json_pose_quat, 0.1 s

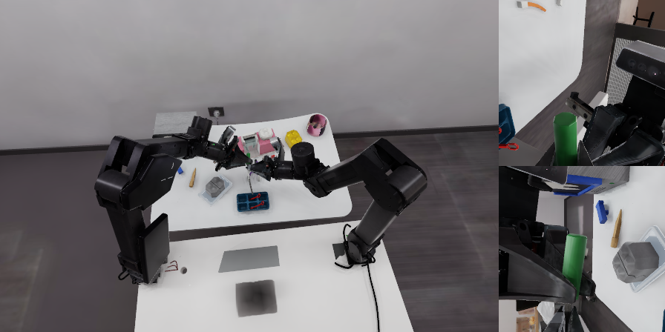R 273 -16 165, 32 90 -30, 2 -32 -95, 4. L 298 -11 162, -15 -89 -43, 5 -44 90, 12. Camera -115 12 931, 46 -3 -89, -10 -100 -2
{"right": {"position": [0.273, -0.016, 0.165], "rotation": [0.575, -0.801, 0.089, -0.138], "gripper": 0.004}, "left": {"position": [0.298, -0.011, 0.162], "rotation": [0.528, 0.845, -0.019, -0.080], "gripper": 0.012}}

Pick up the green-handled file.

{"right": {"position": [0.274, -0.017, 0.164], "rotation": [0.574, -0.802, 0.094, -0.136], "gripper": 0.000}, "left": {"position": [0.300, -0.011, 0.162], "rotation": [0.529, 0.845, -0.023, -0.081], "gripper": 0.023}}
